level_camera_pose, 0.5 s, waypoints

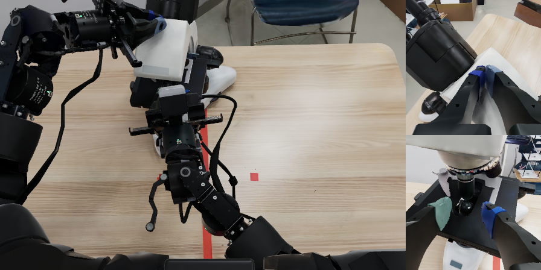R -61 580 386, -17 18 97, 98 0 17, 33. L -70 451 437, 81 36 46, 49 0 -87, 0. Camera 801, 0 89 45, 100 0 0
R485645346483518597598500517033 L483613359581536546549500413000

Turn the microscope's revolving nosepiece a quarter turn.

R482647355484516597599501516033 L481616359579540546550500414000
